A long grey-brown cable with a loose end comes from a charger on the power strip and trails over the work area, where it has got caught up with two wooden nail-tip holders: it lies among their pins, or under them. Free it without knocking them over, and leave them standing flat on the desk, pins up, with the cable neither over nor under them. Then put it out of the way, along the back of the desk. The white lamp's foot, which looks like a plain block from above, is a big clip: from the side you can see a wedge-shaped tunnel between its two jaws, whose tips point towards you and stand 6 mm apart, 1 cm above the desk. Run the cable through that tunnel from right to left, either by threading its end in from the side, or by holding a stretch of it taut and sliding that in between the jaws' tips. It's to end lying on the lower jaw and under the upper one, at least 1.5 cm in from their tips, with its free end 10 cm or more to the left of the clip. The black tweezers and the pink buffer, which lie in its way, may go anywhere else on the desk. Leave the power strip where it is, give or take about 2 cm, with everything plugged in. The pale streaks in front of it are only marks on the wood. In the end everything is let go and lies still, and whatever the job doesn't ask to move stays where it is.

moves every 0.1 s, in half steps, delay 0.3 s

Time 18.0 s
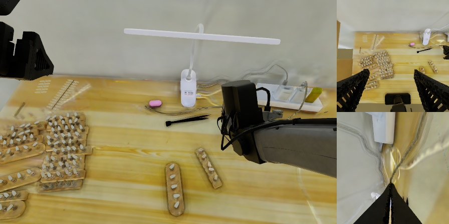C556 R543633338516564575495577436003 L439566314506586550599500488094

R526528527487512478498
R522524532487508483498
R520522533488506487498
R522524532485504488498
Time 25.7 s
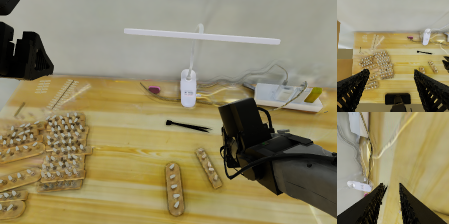C556 R540633312507581558508557418036 L439566314506586550599500488094

R502440511521488512500
R500440517522490510500
R500444517522490510500
R502444518522492510500
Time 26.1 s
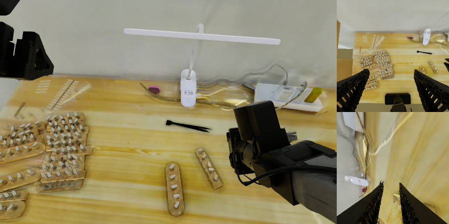C556 R540633308498583555512555417036 L439566314506586550599500488094

R504442518523492508500
R502442524524494509500
R500444530525498507500
R498448533526500505500
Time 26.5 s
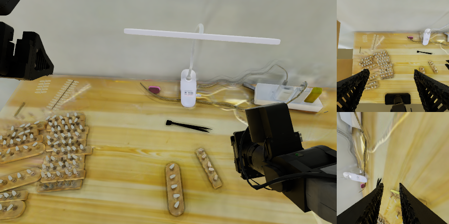C556 R541632304492584553514554417036 L439566314506586550599500488094

R500448536526502505500
R501446539526504503500
R501444539526504503500
R501450539525504503500
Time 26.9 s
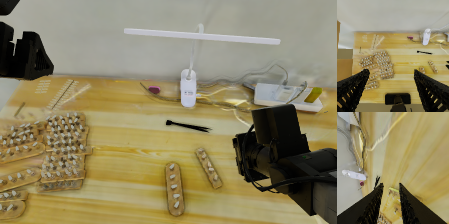C556 R541632303489585552516553417036 L439566314506586550599500488094

R502458535520504503500
R501466532518504502500
R500472528515502501500
R498476523513502500500
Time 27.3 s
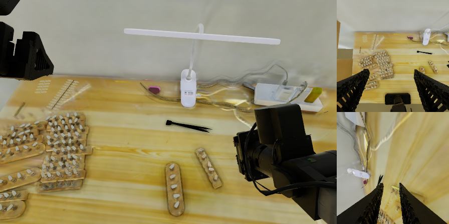C556 R541629304488582555515557419036 L439567314506586550599500488094

R500484517508502501500
R501490509
R501496503
hold
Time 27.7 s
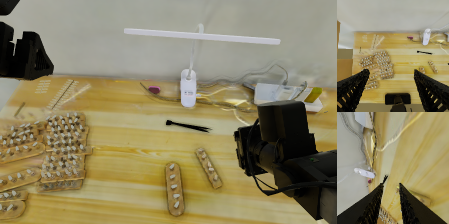C556 R541626307488579560514561422036 L439567314506586550599500488094

hold
hold
hold
hold
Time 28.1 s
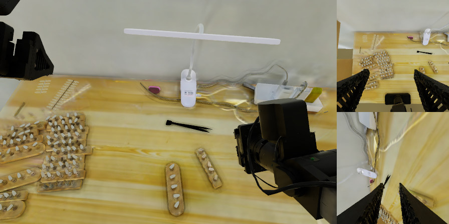C556 R541625308488578562514563423036 L439567314506586550599500488094

hold
hold
hold
hold
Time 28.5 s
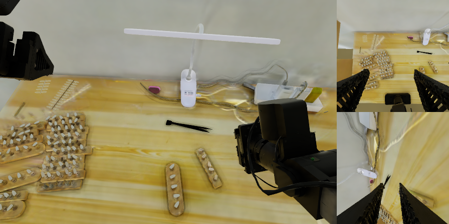C556 R541625308488578562514563424036 L439567314506586550599500488094

hold
hold
hold
hold
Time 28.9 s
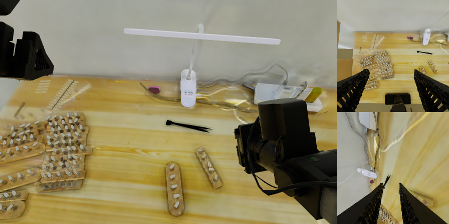C556 R541625308488578562514563423036 L439567314506586550599500488094

hold
hold
hold
hold
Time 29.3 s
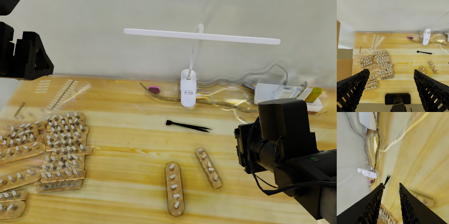C556 R541625308488578562514563423036 L439567314506586550599500488094

done
